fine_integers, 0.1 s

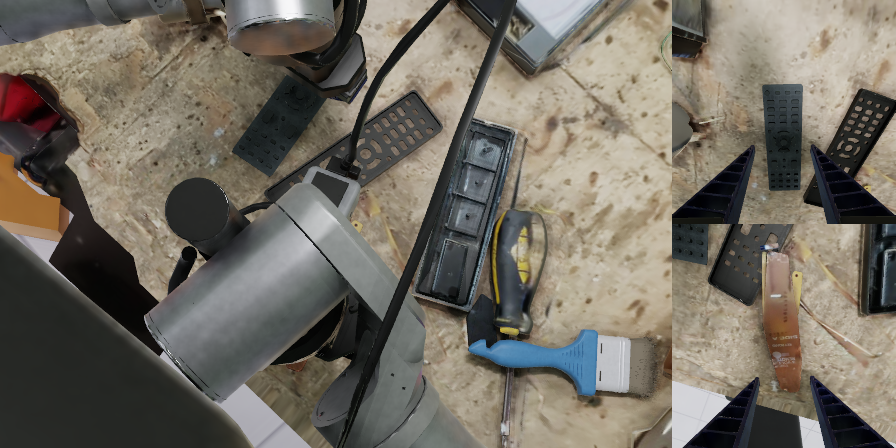R 205 -8 47, 10 3 -99, 28 -96 0, 52. L 379 125 42, 11 1 -99, 7 -100 0, 58. Camera 168 -79 867, 14 11 -98, 62 -78 0
20520,-823,4650,-30870,-4475,-1662,5243,37922,12531,4221,-31332,-1023,-1788,5810

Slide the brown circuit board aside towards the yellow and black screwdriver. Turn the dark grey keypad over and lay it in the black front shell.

20543,-857,4624,-30883,-4472,-1666,5236,37933,12499,4241,-31315,-1014,-1813,5772
